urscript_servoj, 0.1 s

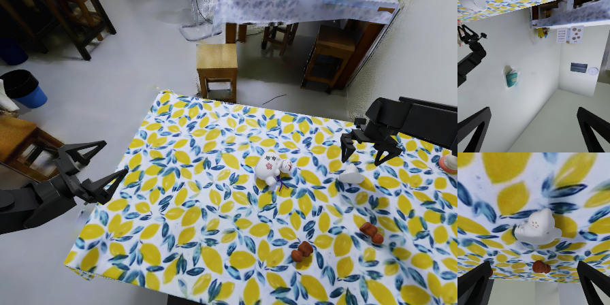R joints -56 42 90 -54 -94 -15 79, 527 -383 90, -40 6 -91, -9 -100 -2, 99. L joints 54 -72 -116 97 -123 -1 -53, 449 300 234, 70 -72 -4, 72 69 4, 99. Torso joints 20. Base. Camera 219 24 646, 52 1 -86, 1 -100 0
servoj([-0.9858, 0.7327, 1.5767, -0.9370, -1.6493, -0.2657, 1.3790]) # right
rq_move(3) # right
servoj([0.9381, -1.2607, -2.0164, 1.6922, -2.1505, -0.0104, -0.9329]) # left
rq_move(2) # left
set_torso([0.020])
set_base([0.000, 0.000, 0.0000])

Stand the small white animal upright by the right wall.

servoj([-0.9928, 0.7273, 1.5993, -0.9197, -1.6466, -0.2248, 1.3865]) # right
rq_move(0) # right
rq_move(1) # left
set_base([0.000, 0.000, 0.0001])
